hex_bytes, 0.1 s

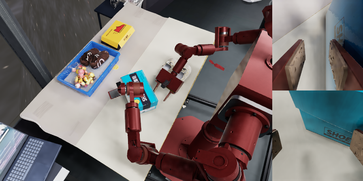R 132 998 587, -52 64 -56, -73 1 68, 74. L -92 999 611, -10 87 48, 92 -10 37, 25. Camera 1062, 0 85 53, 100 1 0

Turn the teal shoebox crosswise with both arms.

8167D781E7F980681300080280E8047EC7FE82FA63
